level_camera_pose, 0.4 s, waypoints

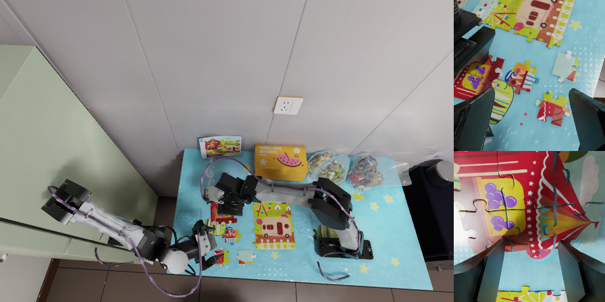R 27 983 267, -37 93 1, 0 -1 100, 60. L -30 874 110, 88 35 33, 35 1 -94, 84. Camera 1001, 0 88 47, 100 -1 0
R507746317463593501500499600060 L493719277588535533535501406084

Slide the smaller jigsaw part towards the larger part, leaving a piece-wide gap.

R510746315467594500500500600060 L492719277588535533535501406084
